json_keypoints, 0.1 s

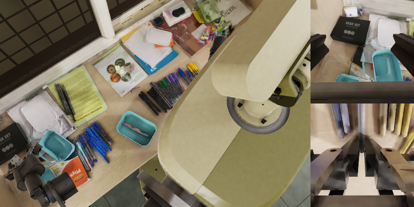R 213 -327 18, 2 0 -100, -41 -91 -1, 7. L 586 402 253, 72 0 -69, -2 -100 -2, 78. Base. Camera 104 186 1287, 19 -24 -95, -79 -61 0
{"right": {"points": [211.0, -327.7, 137.5, 218.3, -315.0, 17.7, 207.4, -339.4, 17.4]}, "left": {"points": [499.2, 401.6, 335.7, 585.3, 353.0, 251.9, 586.8, 450.5, 253.7]}, "base": [0.0, 0.0, 0.000]}

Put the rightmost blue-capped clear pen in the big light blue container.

{"right": {"points": [213.1, -326.9, 138.3, 219.5, -316.9, 18.4, 211.4, -335.2, 18.2]}, "left": {"points": [499.4, 401.8, 336.0, 585.3, 353.1, 252.1, 586.9, 450.7, 253.9]}}
